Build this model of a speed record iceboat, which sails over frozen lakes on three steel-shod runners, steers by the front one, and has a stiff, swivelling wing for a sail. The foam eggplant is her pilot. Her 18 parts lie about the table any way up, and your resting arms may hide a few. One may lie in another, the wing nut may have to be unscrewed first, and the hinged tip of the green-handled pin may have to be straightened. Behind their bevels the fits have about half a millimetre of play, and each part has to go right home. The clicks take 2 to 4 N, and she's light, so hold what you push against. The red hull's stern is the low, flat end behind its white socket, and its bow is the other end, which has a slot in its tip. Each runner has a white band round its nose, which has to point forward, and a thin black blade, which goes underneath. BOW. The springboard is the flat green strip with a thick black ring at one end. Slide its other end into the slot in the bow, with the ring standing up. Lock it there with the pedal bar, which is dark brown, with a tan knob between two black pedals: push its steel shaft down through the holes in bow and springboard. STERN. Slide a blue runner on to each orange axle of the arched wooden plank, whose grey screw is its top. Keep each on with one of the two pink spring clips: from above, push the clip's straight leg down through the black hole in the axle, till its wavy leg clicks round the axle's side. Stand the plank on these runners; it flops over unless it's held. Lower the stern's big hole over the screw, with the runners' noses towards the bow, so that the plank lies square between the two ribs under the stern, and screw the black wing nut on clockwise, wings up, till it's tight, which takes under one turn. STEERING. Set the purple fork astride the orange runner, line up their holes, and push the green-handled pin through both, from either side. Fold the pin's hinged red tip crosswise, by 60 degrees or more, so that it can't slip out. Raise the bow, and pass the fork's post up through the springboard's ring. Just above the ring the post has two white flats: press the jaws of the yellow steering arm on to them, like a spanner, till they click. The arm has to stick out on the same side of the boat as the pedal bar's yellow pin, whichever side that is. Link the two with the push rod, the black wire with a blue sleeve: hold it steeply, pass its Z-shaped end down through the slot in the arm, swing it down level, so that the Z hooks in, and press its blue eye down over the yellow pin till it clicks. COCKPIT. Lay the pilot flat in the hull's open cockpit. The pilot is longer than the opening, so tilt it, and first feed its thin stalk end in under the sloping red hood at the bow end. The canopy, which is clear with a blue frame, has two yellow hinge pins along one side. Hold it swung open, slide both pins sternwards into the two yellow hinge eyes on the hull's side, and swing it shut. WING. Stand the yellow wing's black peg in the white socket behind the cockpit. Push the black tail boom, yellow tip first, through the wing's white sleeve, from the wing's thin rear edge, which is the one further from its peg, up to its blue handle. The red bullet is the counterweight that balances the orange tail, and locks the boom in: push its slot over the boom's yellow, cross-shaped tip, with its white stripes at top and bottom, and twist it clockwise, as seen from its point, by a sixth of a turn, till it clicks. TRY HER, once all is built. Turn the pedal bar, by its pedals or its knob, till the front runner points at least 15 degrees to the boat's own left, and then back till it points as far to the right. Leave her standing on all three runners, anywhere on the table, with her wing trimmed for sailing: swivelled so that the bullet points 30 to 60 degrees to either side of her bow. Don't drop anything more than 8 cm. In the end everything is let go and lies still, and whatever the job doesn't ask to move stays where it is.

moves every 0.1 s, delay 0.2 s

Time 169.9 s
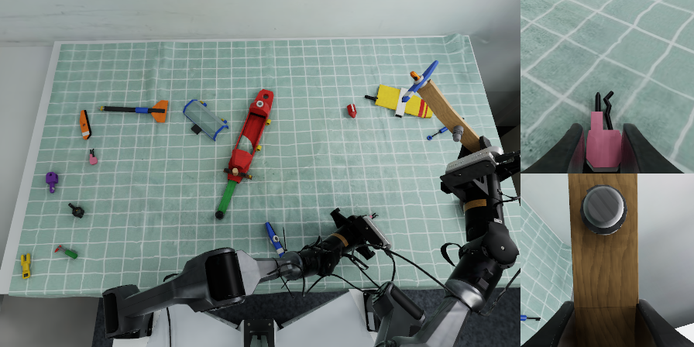C569 R604652326523518596550414505030 L572728303569553549558500418019

L501492501
L501492500
L501493500
L501496501
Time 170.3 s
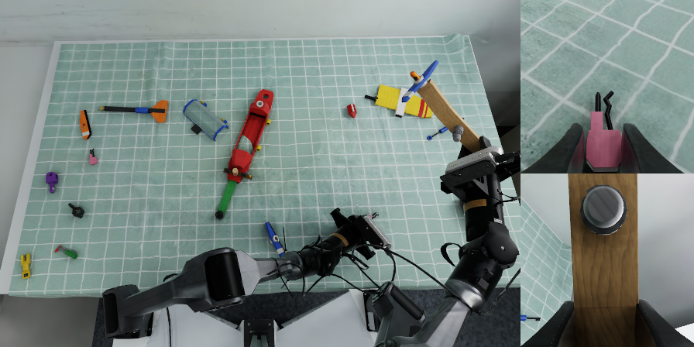C569 R604652326523518596550414505030 L572727303569553549558500418019

L500498501
hold
hold
L498490507497499498490
